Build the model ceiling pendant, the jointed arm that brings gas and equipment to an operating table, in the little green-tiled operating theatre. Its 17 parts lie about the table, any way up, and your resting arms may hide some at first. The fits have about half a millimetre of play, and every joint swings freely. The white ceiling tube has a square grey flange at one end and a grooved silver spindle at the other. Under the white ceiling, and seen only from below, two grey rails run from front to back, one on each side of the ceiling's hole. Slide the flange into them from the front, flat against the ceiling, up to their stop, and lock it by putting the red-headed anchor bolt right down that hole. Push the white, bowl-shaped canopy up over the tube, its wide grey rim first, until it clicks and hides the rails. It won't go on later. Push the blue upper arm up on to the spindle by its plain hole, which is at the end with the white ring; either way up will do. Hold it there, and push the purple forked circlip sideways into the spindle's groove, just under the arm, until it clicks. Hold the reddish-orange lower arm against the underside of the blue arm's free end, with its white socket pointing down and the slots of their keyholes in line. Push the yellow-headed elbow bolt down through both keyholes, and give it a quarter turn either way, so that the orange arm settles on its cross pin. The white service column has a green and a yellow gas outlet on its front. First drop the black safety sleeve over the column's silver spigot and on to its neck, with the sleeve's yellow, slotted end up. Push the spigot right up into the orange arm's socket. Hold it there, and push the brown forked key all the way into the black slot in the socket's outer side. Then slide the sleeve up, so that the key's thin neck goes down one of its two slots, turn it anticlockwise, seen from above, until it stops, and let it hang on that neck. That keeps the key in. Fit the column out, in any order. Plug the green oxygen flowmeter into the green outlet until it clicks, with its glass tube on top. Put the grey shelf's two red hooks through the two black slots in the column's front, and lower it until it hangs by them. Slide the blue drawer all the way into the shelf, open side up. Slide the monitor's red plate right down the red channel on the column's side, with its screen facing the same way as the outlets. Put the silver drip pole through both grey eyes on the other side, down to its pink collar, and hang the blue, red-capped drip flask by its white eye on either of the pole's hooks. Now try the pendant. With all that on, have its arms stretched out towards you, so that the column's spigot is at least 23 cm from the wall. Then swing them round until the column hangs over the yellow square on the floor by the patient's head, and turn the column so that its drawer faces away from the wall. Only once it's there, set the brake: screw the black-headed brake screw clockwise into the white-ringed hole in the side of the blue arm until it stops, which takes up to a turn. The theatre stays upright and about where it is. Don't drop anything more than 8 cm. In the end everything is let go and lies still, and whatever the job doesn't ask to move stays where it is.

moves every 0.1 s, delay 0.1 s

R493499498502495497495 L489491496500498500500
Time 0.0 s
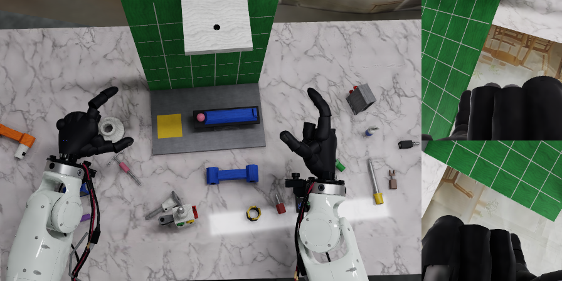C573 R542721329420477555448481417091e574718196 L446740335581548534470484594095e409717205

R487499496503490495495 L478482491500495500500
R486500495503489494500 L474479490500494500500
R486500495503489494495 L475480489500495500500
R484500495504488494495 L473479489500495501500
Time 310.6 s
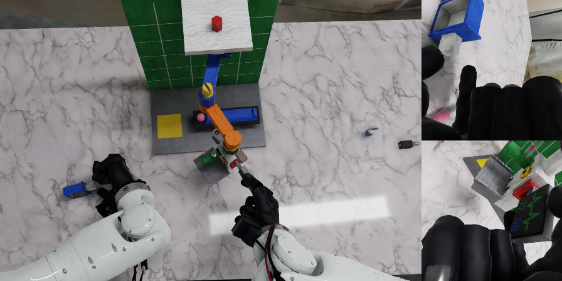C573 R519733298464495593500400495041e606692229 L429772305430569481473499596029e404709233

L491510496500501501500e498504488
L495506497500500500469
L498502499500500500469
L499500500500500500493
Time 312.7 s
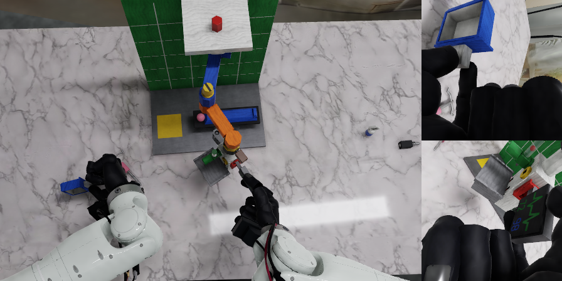C573 R519733298464495593500400495041e606692229 L430763304437576484477502597010e397705228

L503490499500504481495
L503490499500503481495
L503491499500503482495
L503490500500503482495
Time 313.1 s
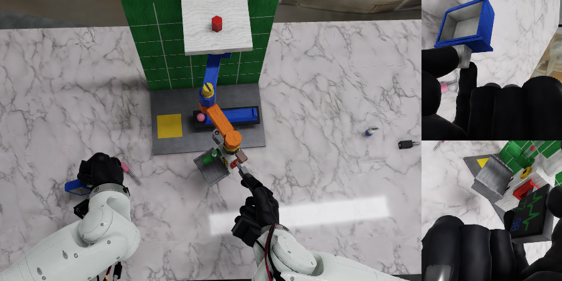C573 R519733298464495593500400495041e606692229 L433760303460591486484508598010e388699223

L502491499500503481495
L501491500500502481495
L501492499499502482495
L501493500500502482495
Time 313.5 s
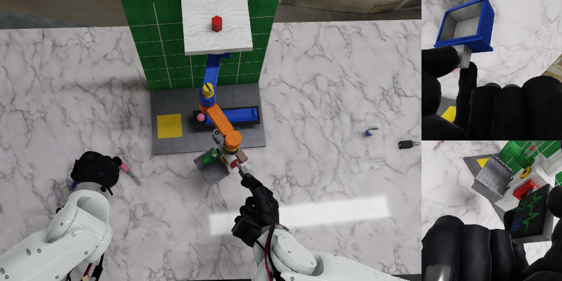C573 R519733298464495593500400495041e606692229 L436757303487598486492513599010e381691217

L501493500500501482495
L500495499499500482495
L501495499499500482495
L500497499499500482495e490482493
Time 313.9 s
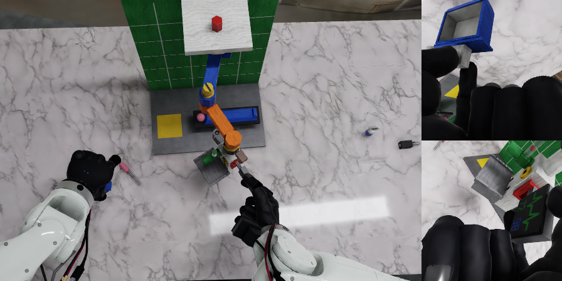C573 R519733298464495593500400495041e606692229 L438754303514598486497515599010e376684212

L501497499498500482495e492483495
L499498499498499483495
L500498499498498482495
L501499499497498482495
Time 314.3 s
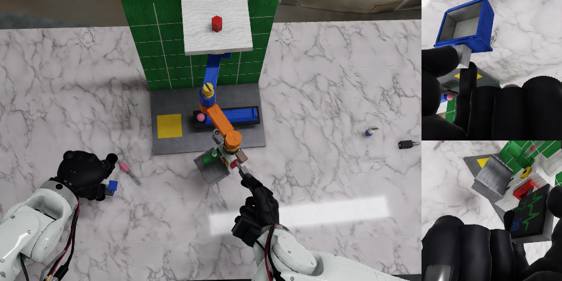C573 R519733298464495593500400495041e606692229 L440752302541590484501517599010e374679210

L501499499497498482495
L502499500497497482495
L502500499496496482495
L503500499496496482495
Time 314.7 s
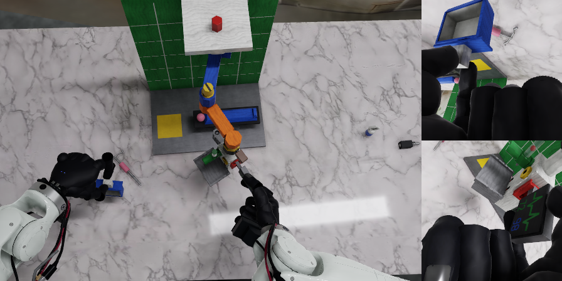C573 R519733298464495593500400495041e606692229 L442751302564575482503520598010e374680208

L503500499496496482495
L504500499495496482495
L504500499495495482495
L505500499495494482495
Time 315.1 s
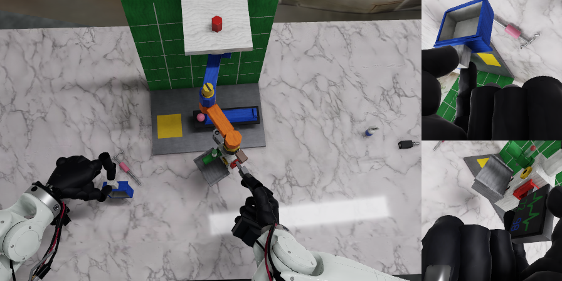C573 R519733298464495593500400495041e606692229 L444750301583554483504525597010e376684207

L505501498494494482495
L506501498493495483495e505510500
L506501499493494483495e505509500
L504501500496496490495
